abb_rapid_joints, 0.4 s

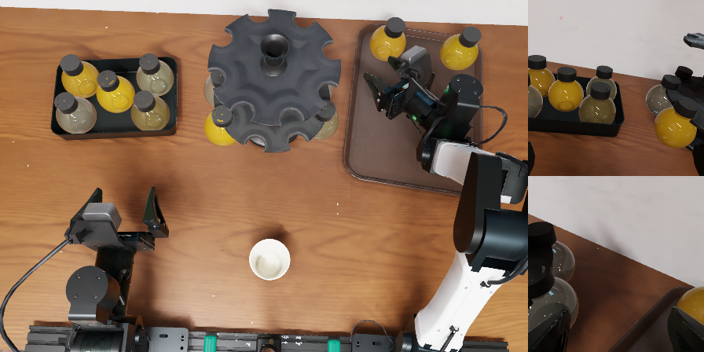R joints -6 122 62 44 -43 -11, 536 -204 142, 79 59 -19, 60 -80 1, 60. L joints 1 0 1 -7 1 -10, 243 252 193, 100 1 -8, 2 -99 16, 93. Camera 37 26 905, 33 0 -94, 3 -100 2
T_ROB_R: MoveAbsJ [-6.1,121.7,62.3,44.2,-43.3,-10.8], vmax, fine, tool0;
T_ROB_R: g_MoveTo 59.7;
T_ROB_L: MoveAbsJ [0.6,-0.1,0.8,-6.7,1.1,-9.9], vmax, fine, tool0;
T_ROB_L: g_MoveTo 92.8;

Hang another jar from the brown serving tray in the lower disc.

T_ROB_R: MoveAbsJ [-7.0,128.0,72.9,39.4,-32.9,-8.3], vmax, fine, tool0;
